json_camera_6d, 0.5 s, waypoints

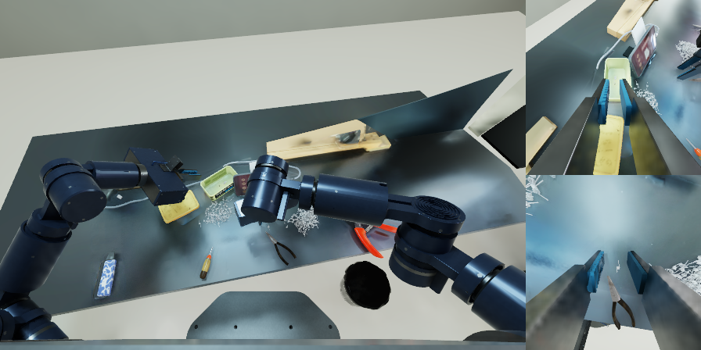R 7 132 741, -3 48 88, 93 -32 21, 29. L -192 0 702, 54 0 84, 65 64 -41, 13. Base. Head 0 57. Camera 720, 0 -54 -84
{"right": {"position": [0.007, 0.132, 0.741], "rotation": [-0.378, -0.820, 0.429, 0.925, -0.318, 0.208], "gripper": 0.029}, "left": {"position": [-0.192, 0.000, 0.702], "rotation": [0.538, -0.768, -0.347, 0.649, 0.640, -0.412], "gripper": 0.013}, "base": [0.000, 0.000, 0.000], "head": [0.000, 0.999]}

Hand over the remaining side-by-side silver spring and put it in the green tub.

{"right": {"position": [0.009, 0.133, 0.742], "rotation": [-0.430, -0.804, 0.411, 0.902, -0.360, 0.239], "gripper": 0.024}, "left": {"position": [-0.192, 0.000, 0.702], "rotation": [0.538, -0.768, -0.348, 0.649, 0.641, -0.410], "gripper": 0.012}, "base": [0.000, 0.000, 0.000], "head": [0.000, 0.998]}
